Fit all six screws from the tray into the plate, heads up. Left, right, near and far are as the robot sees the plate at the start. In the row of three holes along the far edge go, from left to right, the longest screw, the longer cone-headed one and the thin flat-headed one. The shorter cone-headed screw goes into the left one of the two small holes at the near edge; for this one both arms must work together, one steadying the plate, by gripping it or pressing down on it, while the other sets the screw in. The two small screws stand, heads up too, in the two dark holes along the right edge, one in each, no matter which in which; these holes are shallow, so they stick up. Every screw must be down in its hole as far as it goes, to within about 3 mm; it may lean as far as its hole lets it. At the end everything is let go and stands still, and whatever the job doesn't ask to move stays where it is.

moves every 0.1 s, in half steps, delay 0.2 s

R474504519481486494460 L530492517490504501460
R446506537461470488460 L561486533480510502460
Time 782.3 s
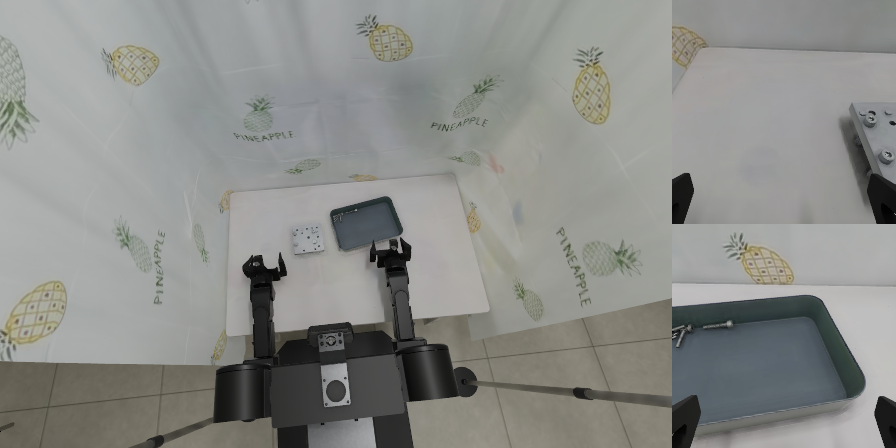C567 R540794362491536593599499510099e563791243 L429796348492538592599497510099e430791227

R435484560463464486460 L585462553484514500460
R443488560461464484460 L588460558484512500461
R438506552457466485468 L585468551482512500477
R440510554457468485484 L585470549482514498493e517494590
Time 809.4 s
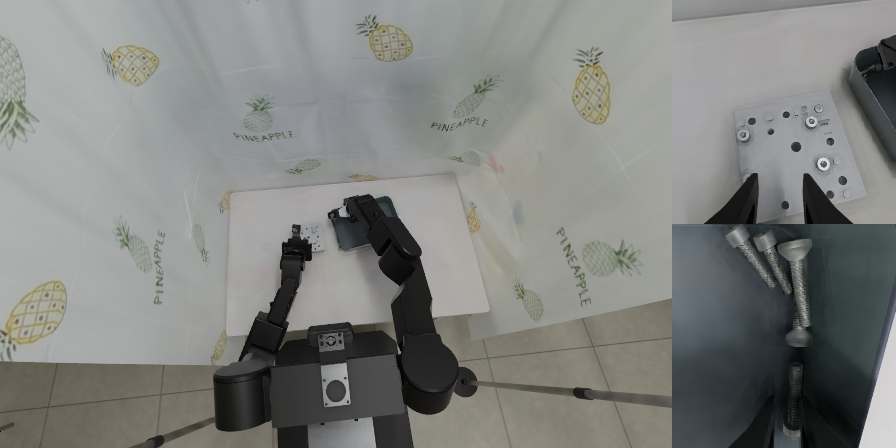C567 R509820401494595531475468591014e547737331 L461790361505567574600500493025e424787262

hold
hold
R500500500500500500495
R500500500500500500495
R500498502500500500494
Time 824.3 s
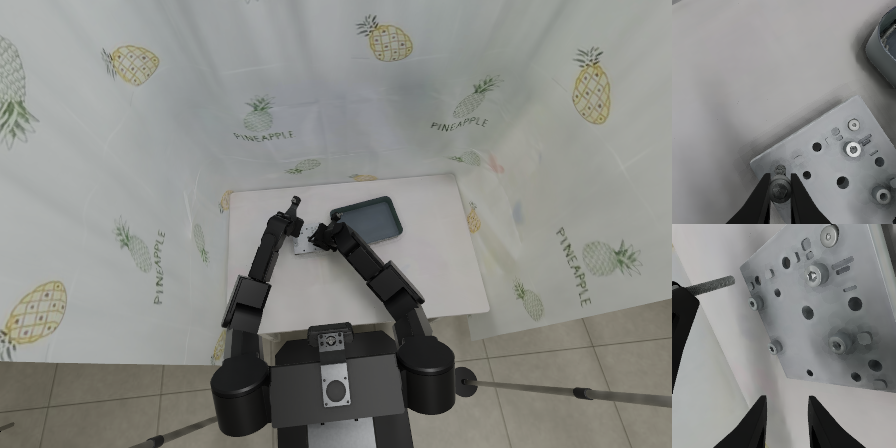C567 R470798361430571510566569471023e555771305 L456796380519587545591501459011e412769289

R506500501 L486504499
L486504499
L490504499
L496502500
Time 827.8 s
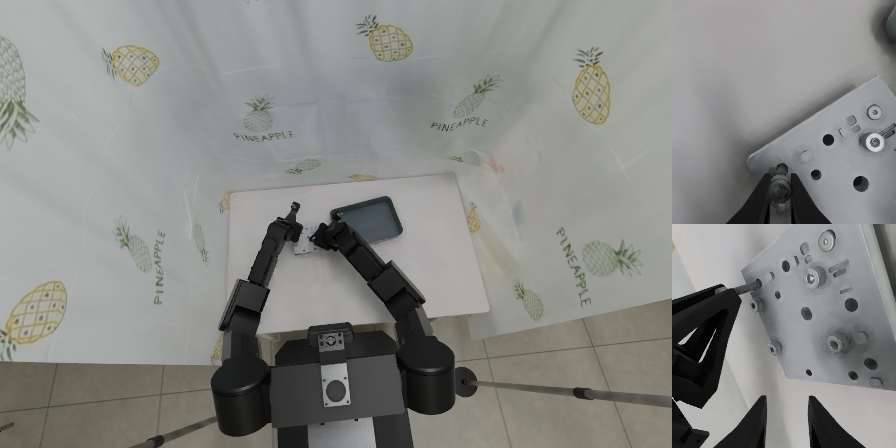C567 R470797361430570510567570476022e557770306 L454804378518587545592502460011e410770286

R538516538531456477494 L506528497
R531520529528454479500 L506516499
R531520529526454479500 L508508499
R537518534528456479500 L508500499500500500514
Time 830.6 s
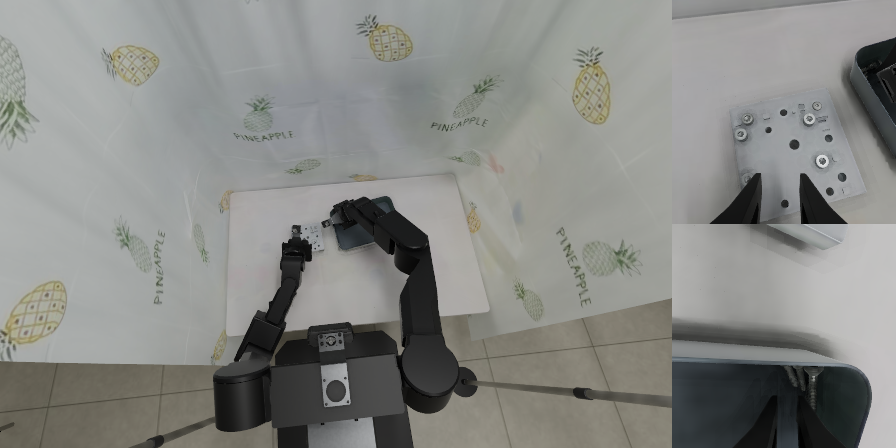C567 R495816393471592524457464583011e549728335 L461791361505567574600500493021e421786263

R509500507
R507498507
R507498507
R505498507
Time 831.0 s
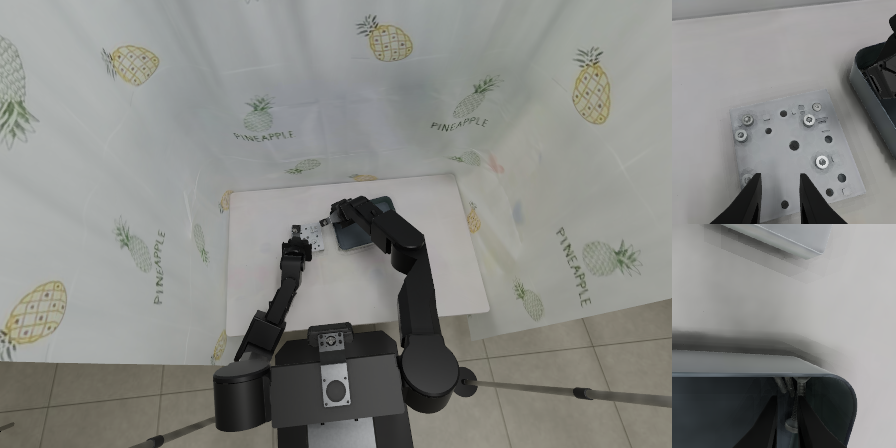C567 R494816394471592525457464583011e547727335 L461790361505567574600500493021e421785264

hold
hold
hold
hold
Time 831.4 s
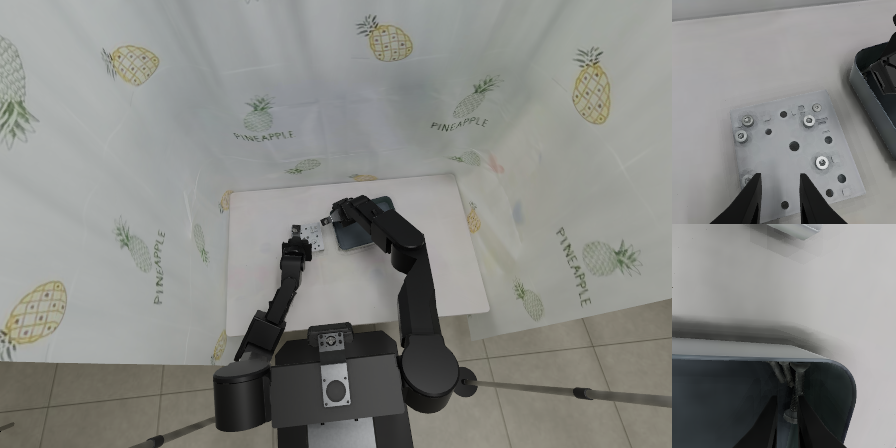C567 R495815395472593526458464583011e547727335 L461790361505567574600500493021e421785264

R496502504
R495504510
R495504512500498498500
R491504511
R493502507
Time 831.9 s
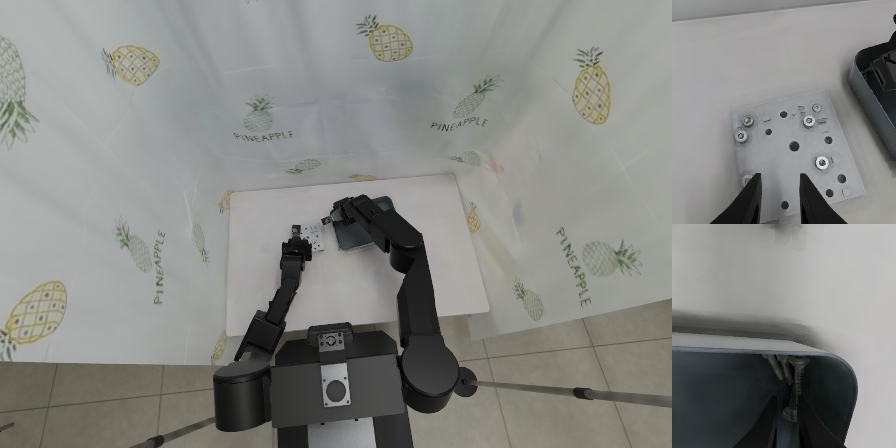C567 R496816396472593525458465584011e545727335 L461790361505567574600500493021e421785264

R498502504
hold
hold
hold
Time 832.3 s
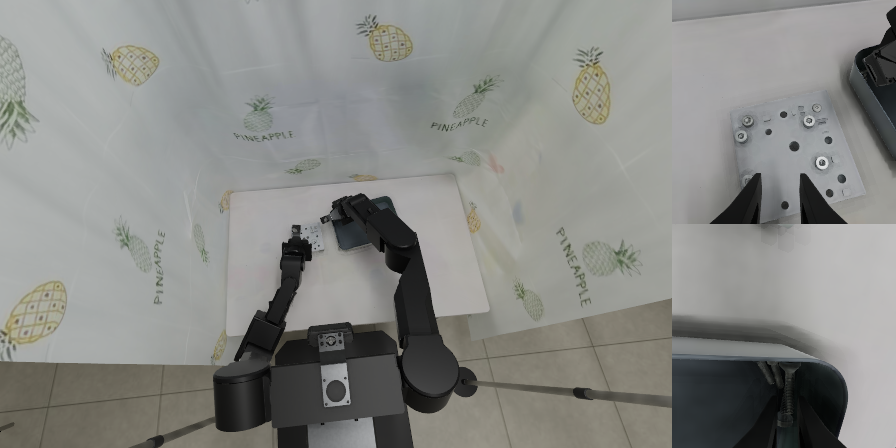C567 R495816398472593525458465584011e542727335 L461790361505567574600500493021e421785264

R496500500
R496500500
R496500500
hold
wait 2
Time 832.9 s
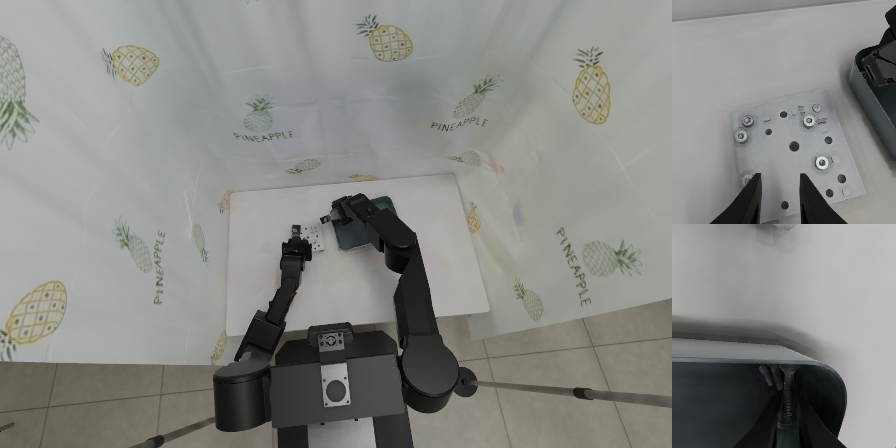C567 R495816398473593525457465583011e542727335 L461790361505567574600500493021e421785264

hold
R498502502
R496504504
R496508504
R500512502
R504514500
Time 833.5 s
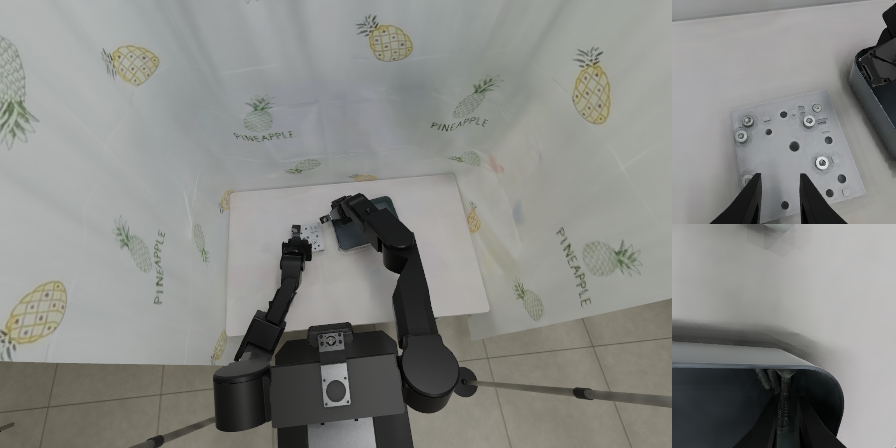C567 R494817398472593525457464583011e540727335 L461790361505567574600500493021e421785264

R504516498
R502514496
R503514494
R503514492
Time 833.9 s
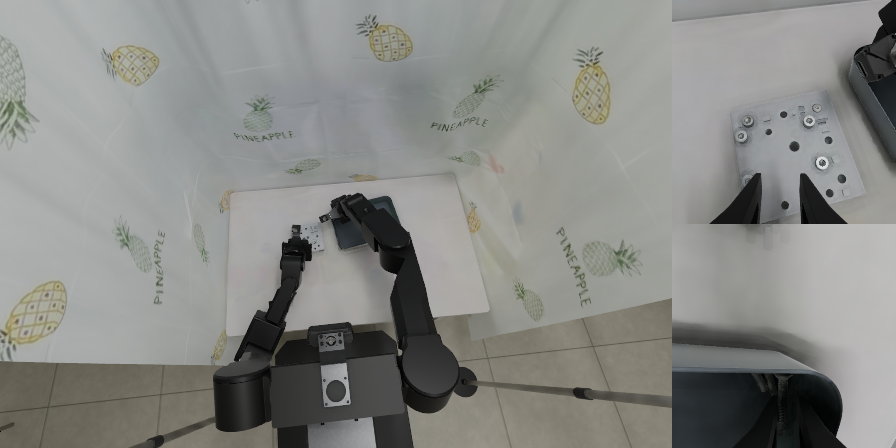C567 R494817400472592526457464583011e537727335 L461790361505567574600500493021e421785264

R503512492
R499510492
R499510492
R499508492
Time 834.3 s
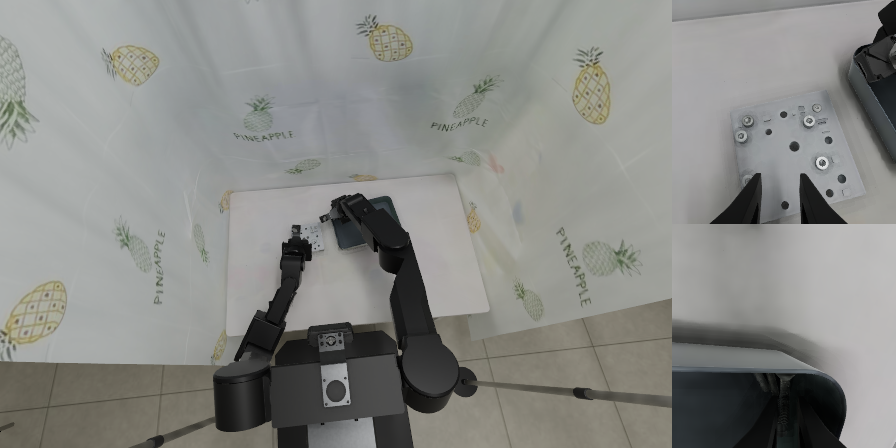C567 R494817400472592526457464583011e537727335 L461790361505567574600500493021e421785264

R500504496
hold
hold
hold
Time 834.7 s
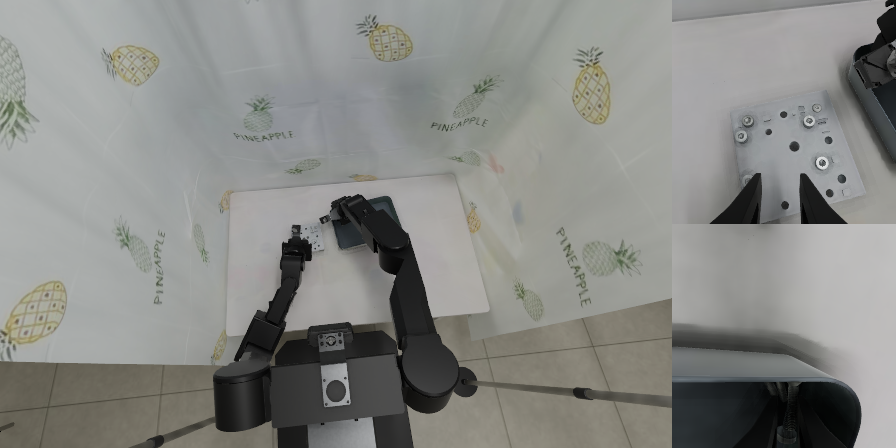C567 R494819399473593526457464583011e537728334 L461790361505567574600500493021e421785264

R502492502
R506486505
R503486506
R507492507
R507496509
R507500509
R507502507
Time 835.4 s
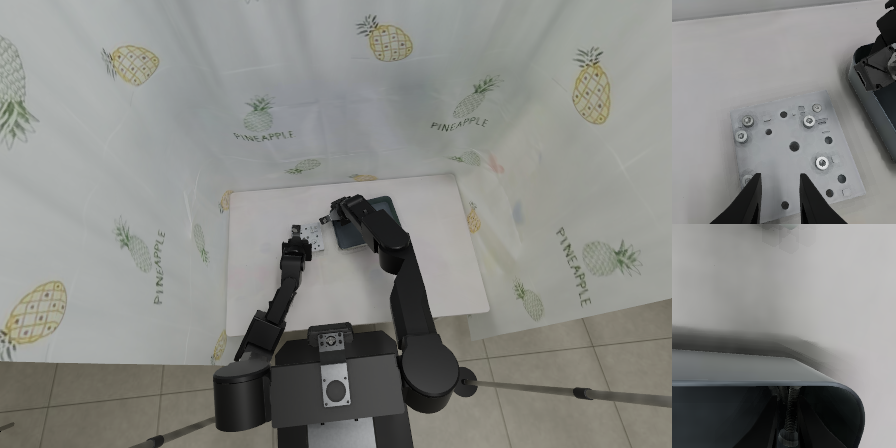C567 R494819398472593525457465583011e537728335 L461790361505567574600500493021e421785264

R508504503
hold
hold
R502500502502498500495
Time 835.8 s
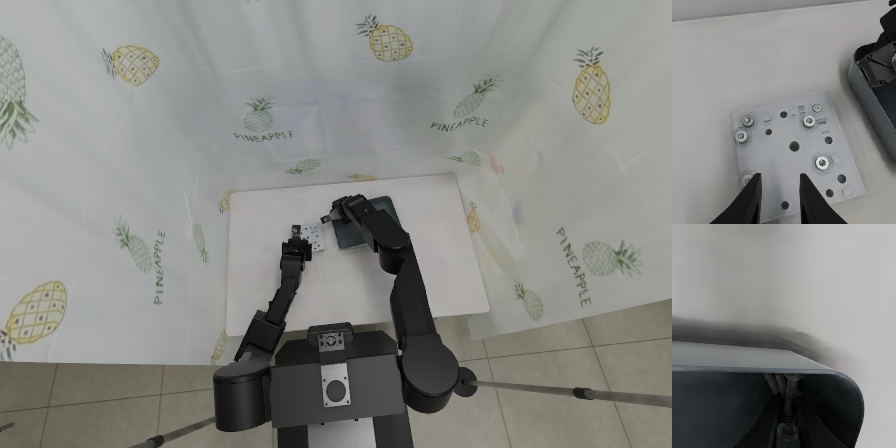C567 R495819399472593525458464583011e537728335 L461790361505567574600500493021e421785264

R504498502502498500495
R502500498500498500495
hold
R506500503
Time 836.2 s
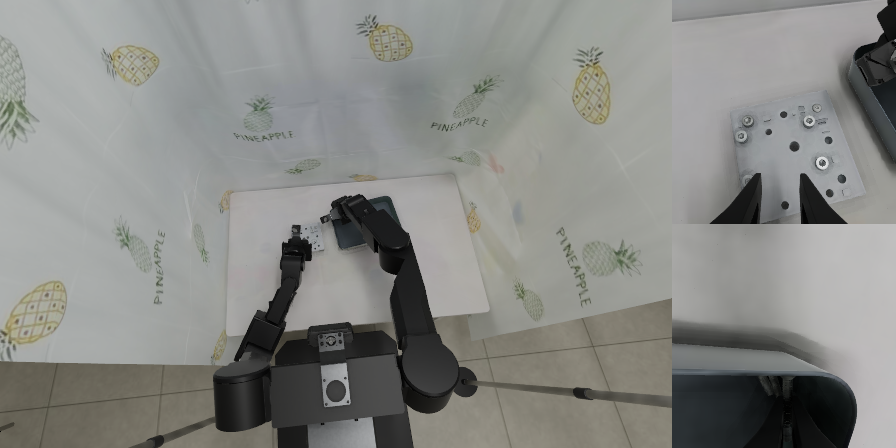C567 R494819399471592526457463583004e537728335 L461790361505567574600500493021e421785264

R506500503
R506500499500502498504
R506500497
R503492488
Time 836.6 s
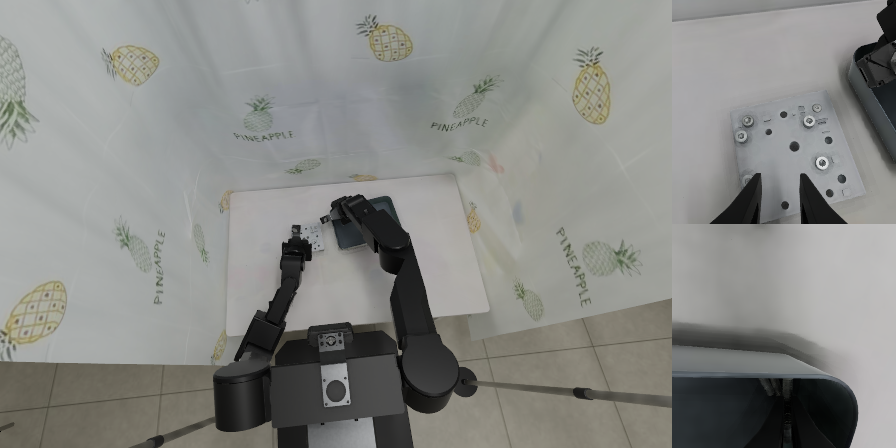C567 R494819399472592526457463582004e538728335 L461790361505567574600500493021e421785264

R502488484
R496480477497498506500
R485470474497498506500
R479432472499496508500
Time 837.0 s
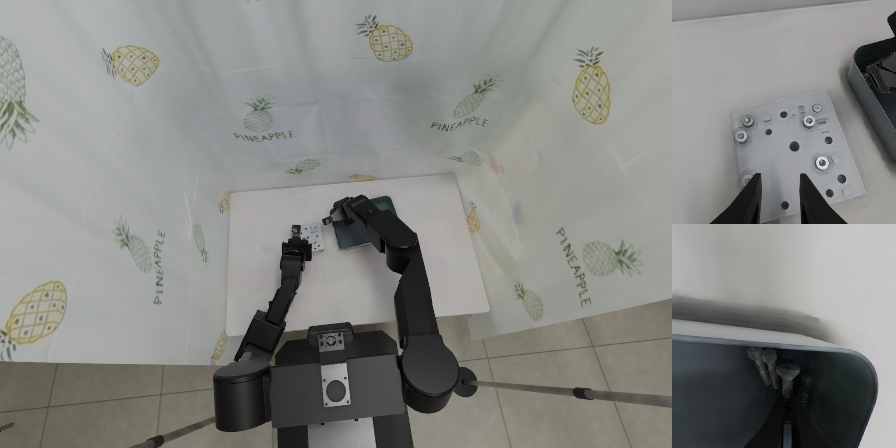C567 R498818398476593527456465583004e544727335 L461790361505567574600500493021e421785264

R479400474499496508500
R481416490503496508500
R475452505505496509500
R478488498499498506500
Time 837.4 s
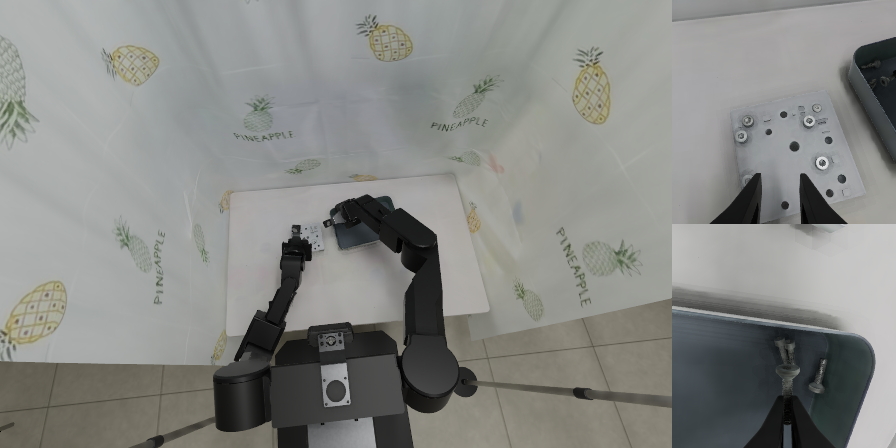C567 R499811391477594524457468584004e555725335 L461790361505567574600500493021e421785264

R481498494
R481498494
R481498494
R484498496
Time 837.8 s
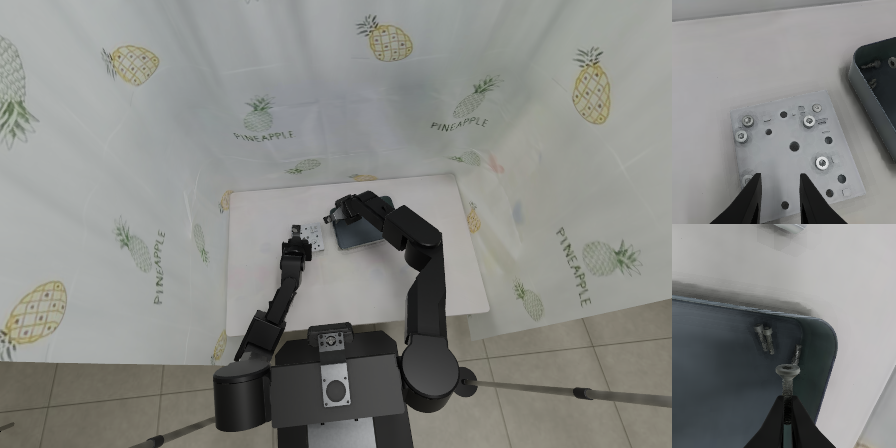C567 R499805393475593527457464583004e558723335 L461790361505567574600500493021e421785264

R490496499
R496498500
R500498500
hold
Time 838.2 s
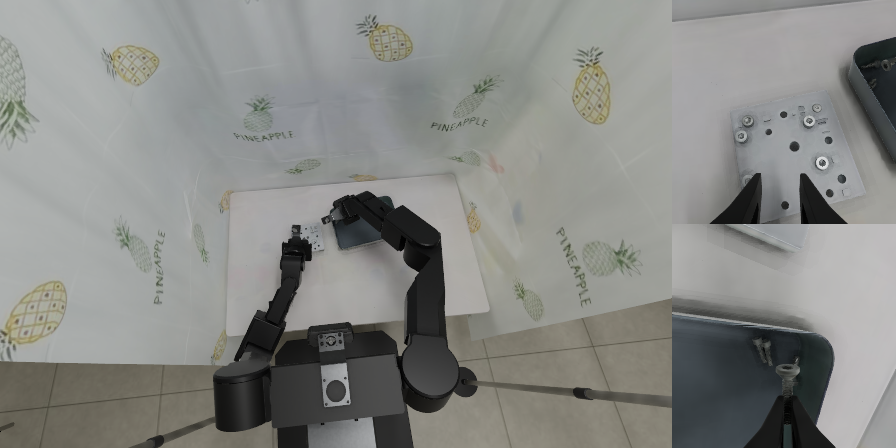C567 R497804392473593526457464583004e558723335 L461790361505567574600500493021e421785264

hold
R495472487495502512500 L517490512493510489500
R491446475492506523500 L534478524488518479500
R497450474488510537500 L532464540490518477500
R505476474481514546500 L534470538489518475500
R505498468479516548500 L541482532487520474500
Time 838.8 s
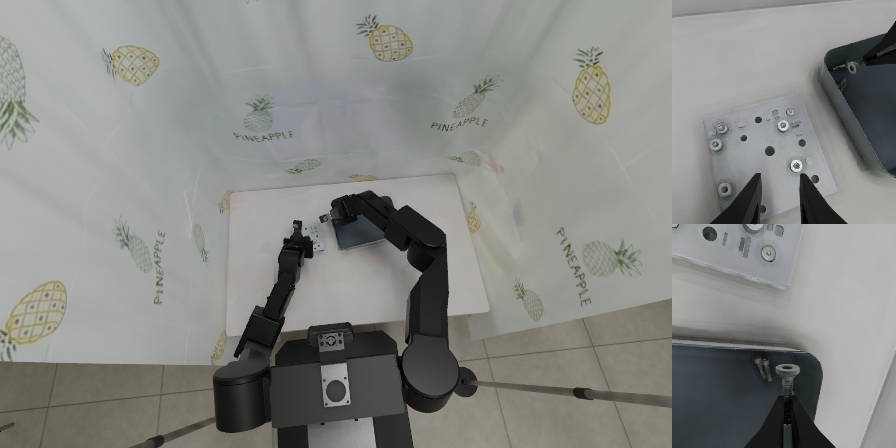C567 R493797389462590522464464586004e563723334 L466786363519569570598489484021e421784268

R499496468479516548500 L541484532485520474500
R499490470479514548500 L537482534484518476500
R499486476479514550500 L538480536485518474500
R501490474479516550500 L541492530486516476500
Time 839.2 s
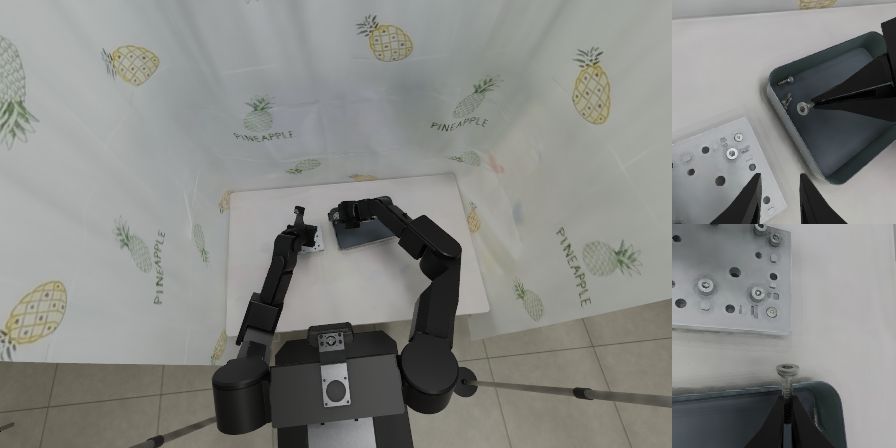C567 R491795382433573514486469594004e574731328 L475780369543569559590469470021e422780277

R505494474479518546500e535560455 L539506528488514481500
R503494470479516548500 L541532514487510487500e510490521
R499488472478516552500 L537548510491504493500e509494511
R504498484487508525500 L526542501494504499500
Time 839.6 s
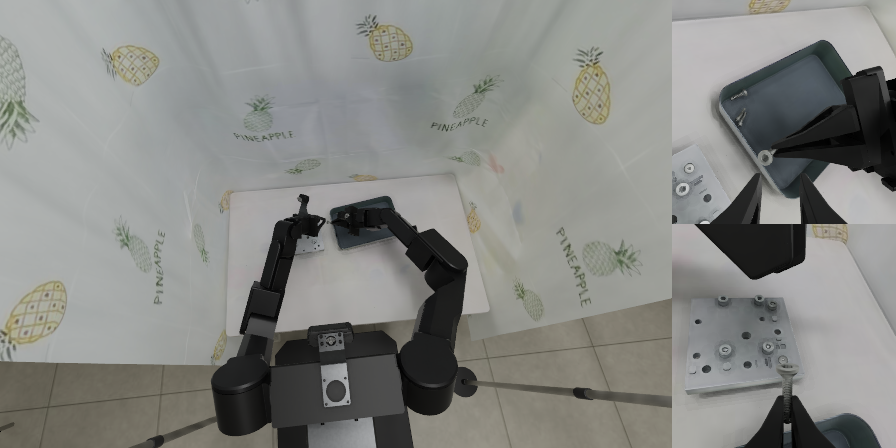C567 R489792377412545513506483598004e580740322 L482777375560564548580453463021e424777285

R508504497 L513528495492502501500
R507496507 L509512495
R507492509 L510508497
R507492509 L510508497
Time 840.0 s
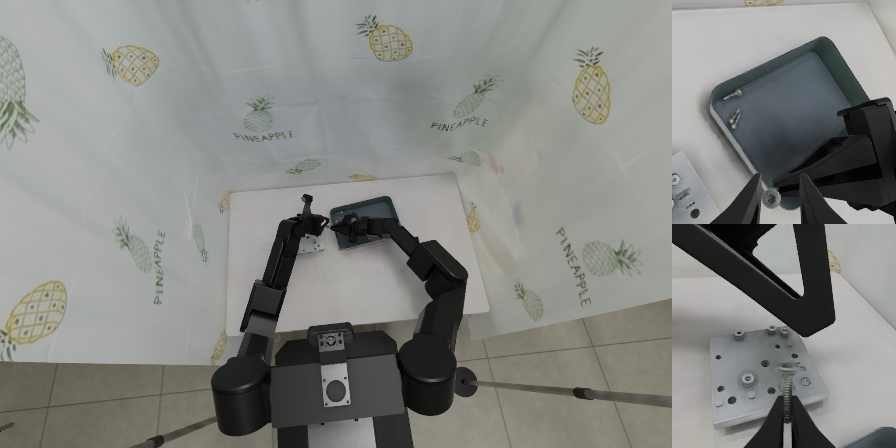C567 R488792372406531514513494599004e582747317 L485781376561564547579452463021e425776286

R507492509 L510508497
R507496507 L508506497
R506500503 L504504498
L502504498
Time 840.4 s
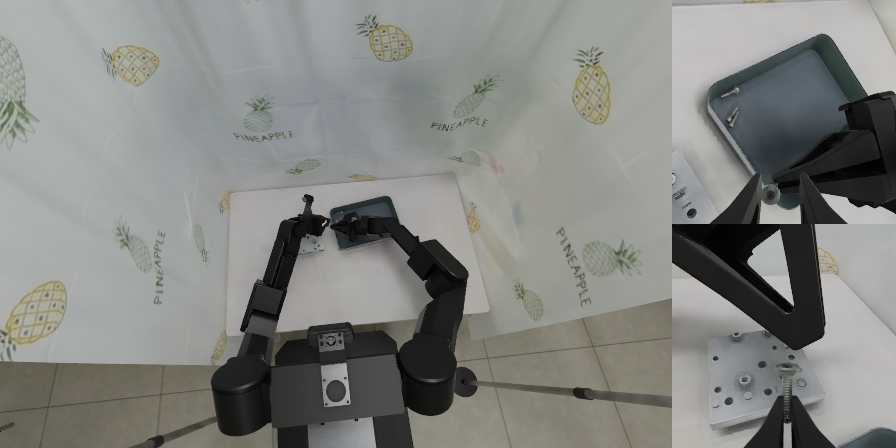C567 R488791373406531515513493599004e582747317 L486782376561565546579451463021e425776286

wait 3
L498510496
L497518492
L495524489
L495524489
L497530490
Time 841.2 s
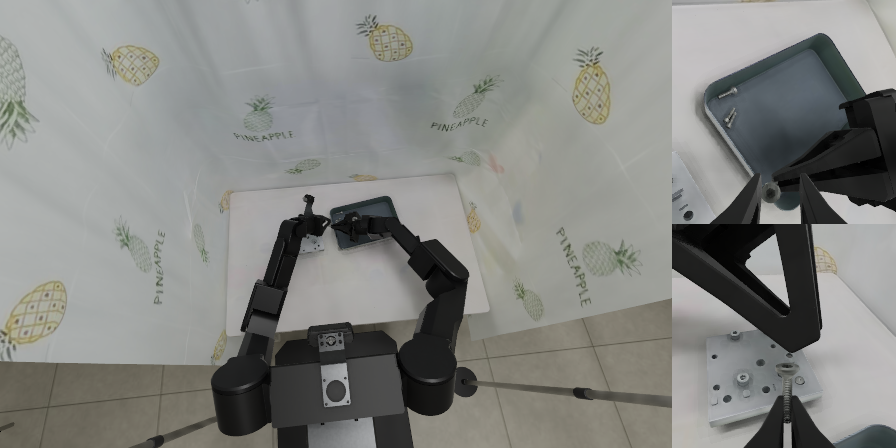C567 R489791374406531515514493599004e583747317 L486782376561564546579451463021e425776286

L499530492
L499530492
L501528492
L503526492
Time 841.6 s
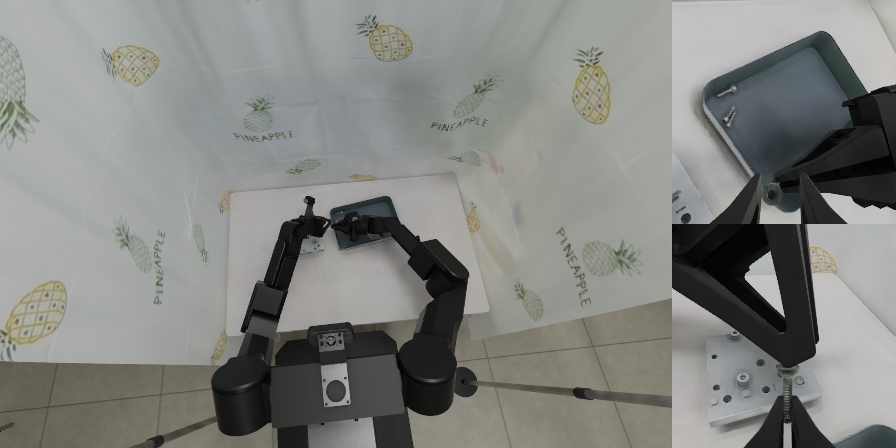C567 R489791374406531515514493599004e583747317 L487784375562564546579451463021e425776285

L501522492
L501518490
L499516492
L499514492
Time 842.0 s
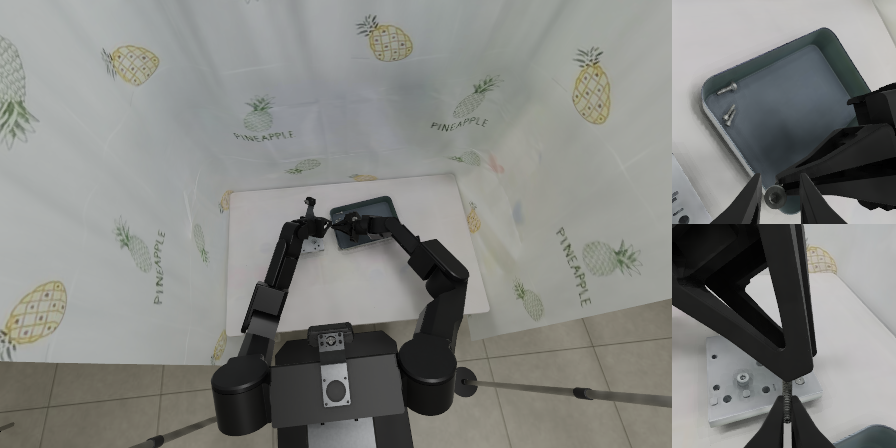C567 R489791374406531515514493599004e583747317 L487786375562564545579451463021e426777285

L499514492
L499514492
L499510494
L498504498
hold
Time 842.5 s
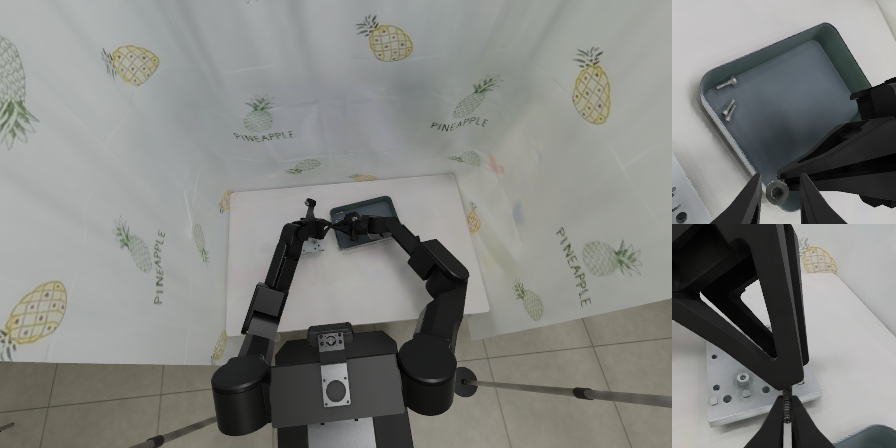C567 R489791374406531515514493599004e583747317 L487787374562565545579451463021e426777284

hold
L500500500502500500495
L500500500502500500495
L498502500500500500490
L500500500500500500492
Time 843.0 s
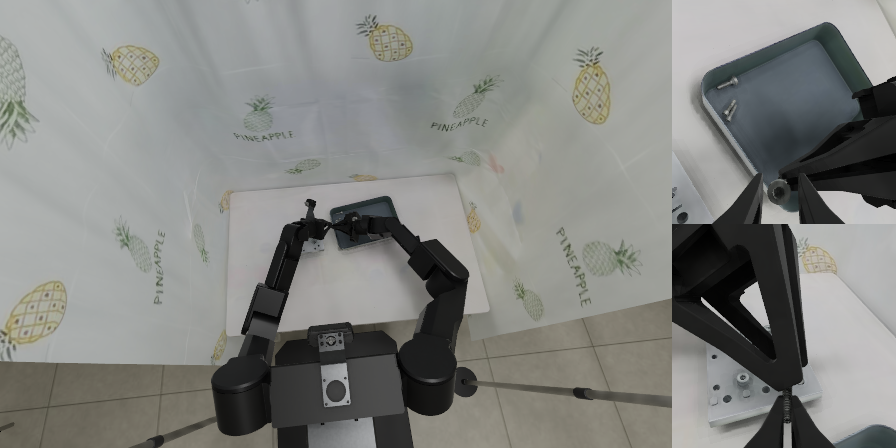C567 R489791374406531515514493599004e583747317 L487788374561565545579451463018e426777284

L500500500500500500493
L500498500500500500494
L500500500500500500495
L500500500500500500495
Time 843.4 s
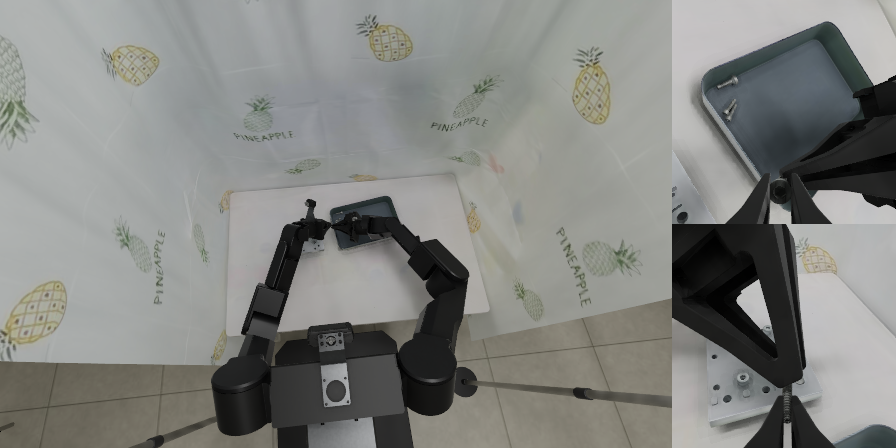C567 R489791374406531515514493599004e583747317 L487788374561565545579451463011e426778284

L498500500500500500505
hold
hold
hold
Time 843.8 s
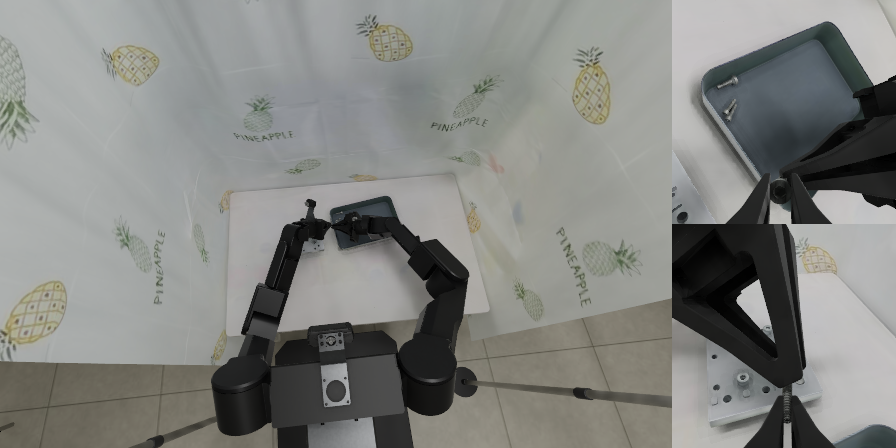C567 R489791374406531515514493599004e583747317 L487788374561565545579451463011e426778284

R500500500500500500521
R500500500500500500521
R500500500500500500514
hold
hold
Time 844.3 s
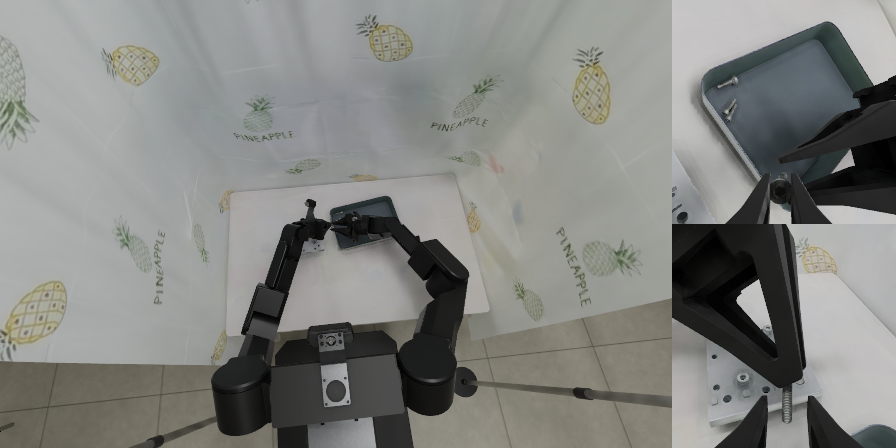C567 R489791374406531515514493599022e583747317 L487788374561565545579451463011e426778284

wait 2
R516502498
R533502495
R543510496
R537516496
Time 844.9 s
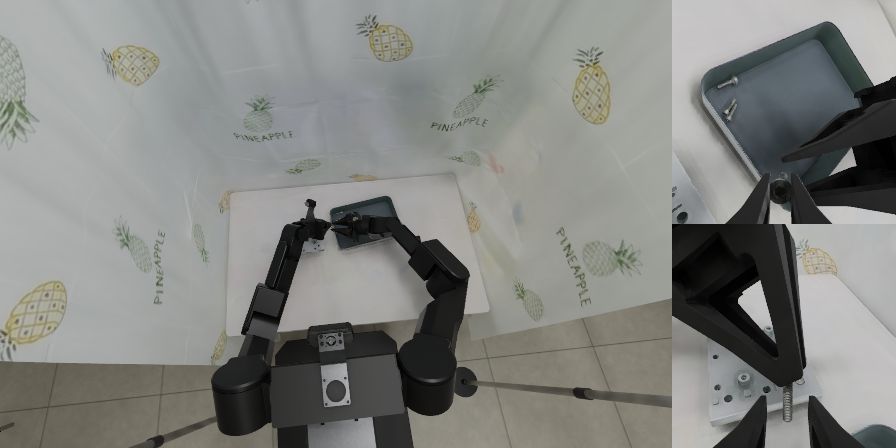C567 R490791373406530515513493599023e584746317 L487788374561565545579451463011e426778284

R525516495
R521518494
R523520494
R521520494
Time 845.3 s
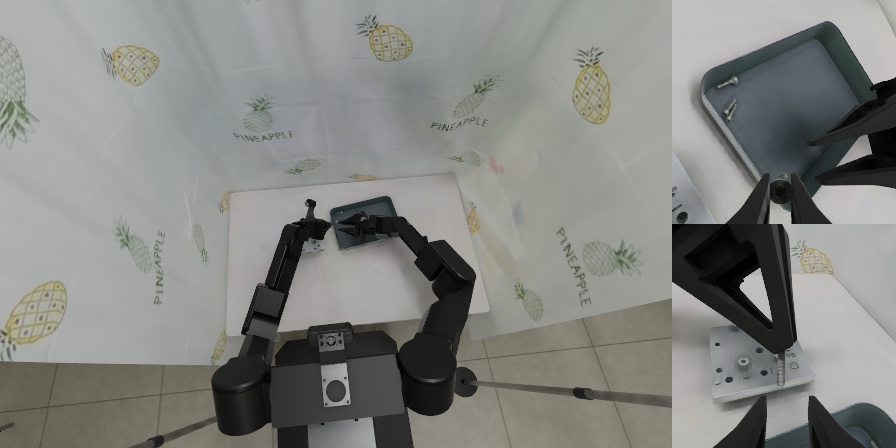C567 R496790374406529515513492599023e587745315 L487788374561565545579451463011e426778284

R521520494
R521520496
R521522496
R516522498
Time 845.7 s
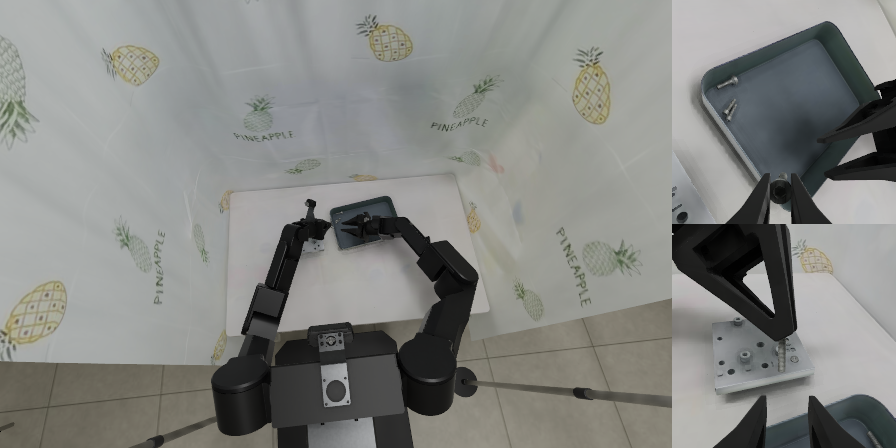C567 R498791373405529515513492599023e588745315 L487788374561565545579451463011e426778284

R510520497
R508516497
R506516497
R506516497
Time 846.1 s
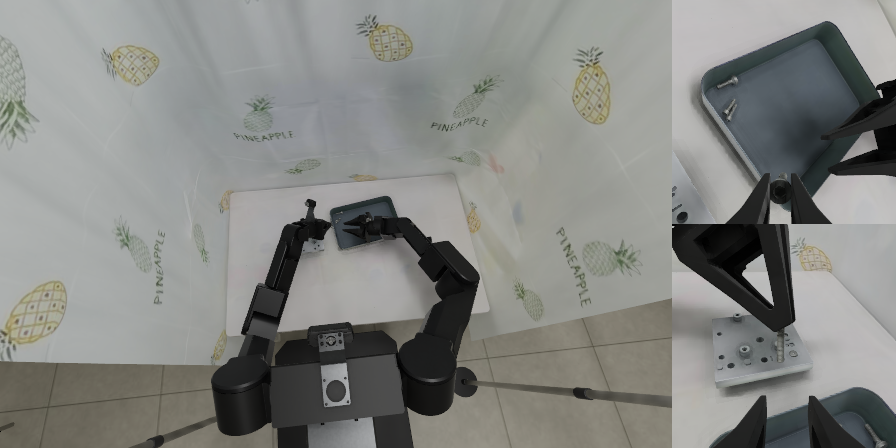C567 R500791373405529515513492599023e589744314 L487788374561565545579451463011e426778284

R506512499
R504506500
hold
hold
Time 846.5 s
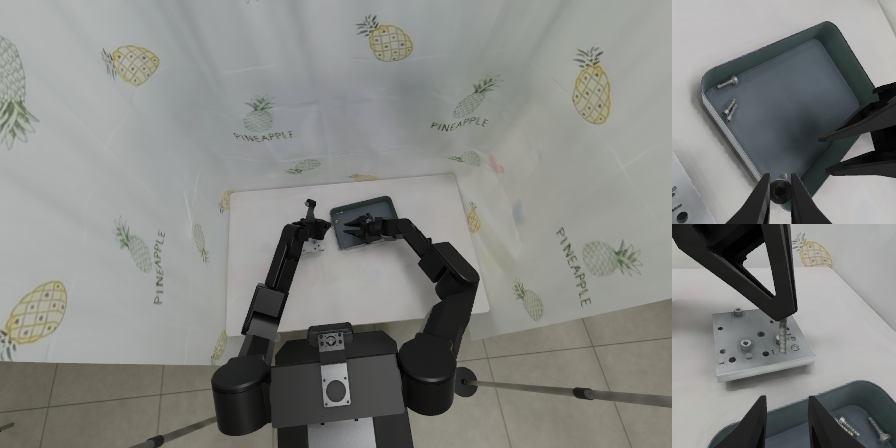C567 R501793373406530515514493599023e589745314 L487788374561565545579451463011e425777284

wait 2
R484510496512498483500 L468510513502502522500
R469520493524496466500 L437520524503502547500
R444508478526488466500 L412518537504502557500
R434502473526486466500 L407506547506500557500
R432502477526486466500 L411510543506502557500
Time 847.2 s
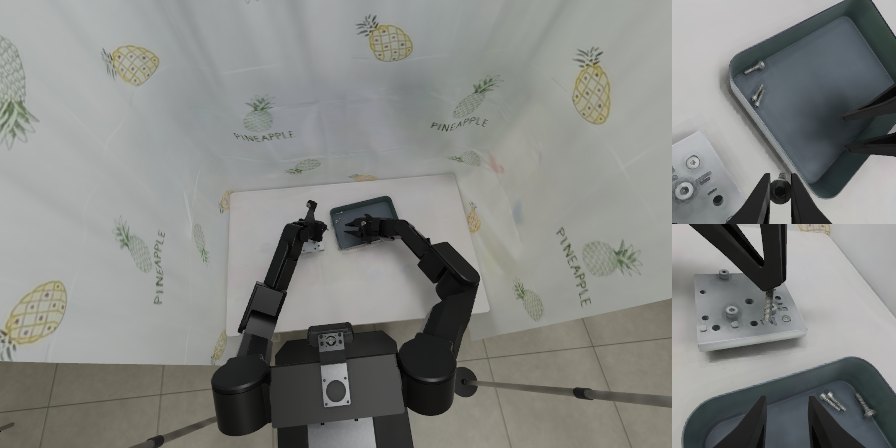C567 R501799374413546520513481597023e589745314 L481792375548576544586467461011e422775286

R426494478527484469500 L418516536504502557500
R428494480528486467500 L443530522502500534500
R430500479526486466500 L475540509501500510500
R446492480516488484500 L490530501
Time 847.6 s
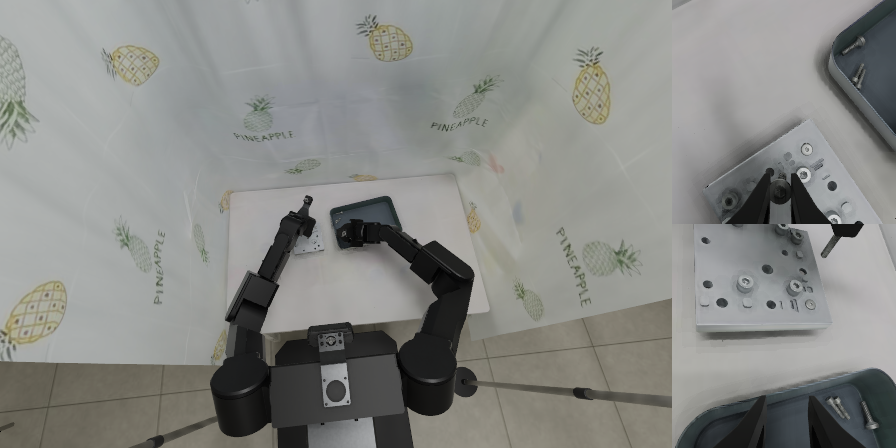C567 R494804372430566526499462593023e585745317 L466796381518586547591502460011e415768292

R459482486504492500500 L490516497
R481484494 L492506499
R488488499 L492504501
R488486499 L492504501
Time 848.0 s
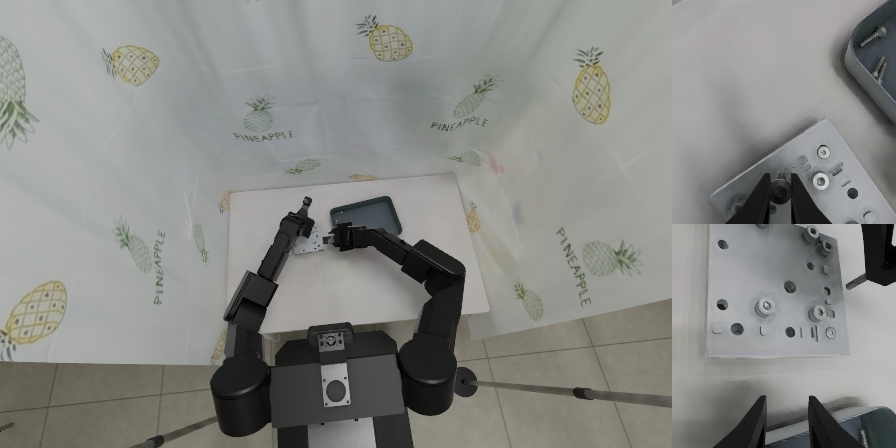C567 R487805369436572529490455589023e580745319 L464800382517587547591504459011e415767293

R488486499 L492504501
R490488499 L492504501
R492494497 L492502501
R496498498 L494500501
R496498498
